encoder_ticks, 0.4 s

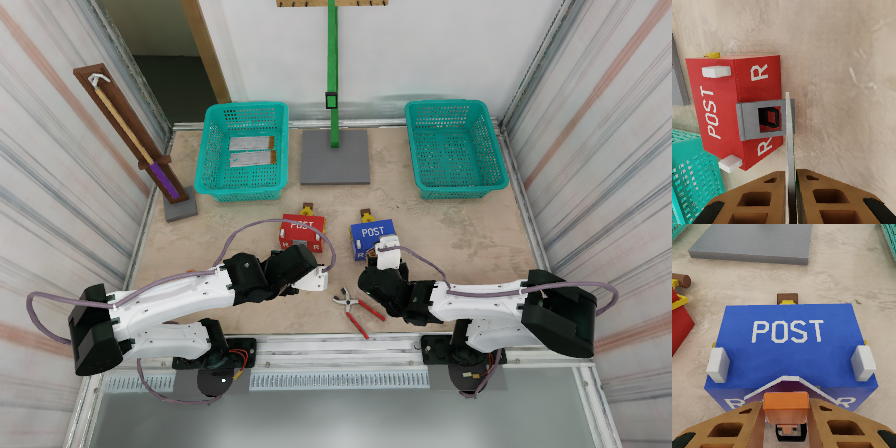R joints 68 70 22 2 50 37, 223 -108 94, 88 12 -46, 14 -99 1, 19. L joints -64 65 45 -44 -26 41, 181 107 123, 57 -16 -81, -81 9 -58, 3. Camera -172 -3 950, 49 0 -87, -1 -100 -1
2825,2844,2303,2074,2619,2474,19,1317,2783,2557,1552,1751,2515,3

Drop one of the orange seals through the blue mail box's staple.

2818,2844,2300,2077,2619,2471,13,1348,2807,2530,1613,1767,2545,0
